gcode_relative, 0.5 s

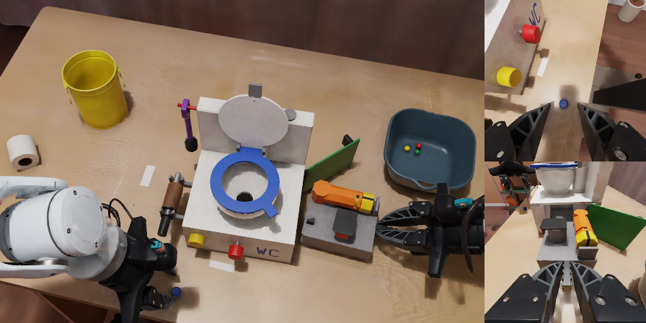R 463 -199 46, 4 83 -55, 100 -4 1, 12. L 295 111 41, 11 -39 -91, -96 -27 0, 42. Camera 93 -59 809, 49 12 -86, 24 -97 0

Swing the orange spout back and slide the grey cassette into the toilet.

T1 G91 G1 X3.1 Y13.4 Z-2.2 A0.4 B0.2 C2.0 S0.0
T2 G91 G1 X0.0 Y0.0 Z0.0 A0.0 B0.0 C0.0 S41.2
